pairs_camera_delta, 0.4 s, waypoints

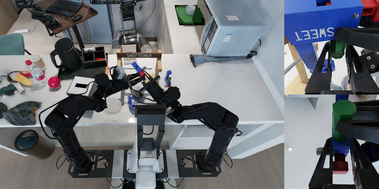R -5 -97 718, -60 -78 17, -79 61 0, 21. L -5 -87 754, 91 -39 12, 40 79 -46, 18. Camera 904, 1 -55 -84

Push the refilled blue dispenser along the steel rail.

R: position x=+0 y=+0 z=+0 rotation rx=+0.2 ry=+0.1 rz=-0.3 grip=-21 | L: position x=+0 y=+1 z=+3 rotation rx=-0.7 ry=-0.1 rz=+0.4 grip=-18
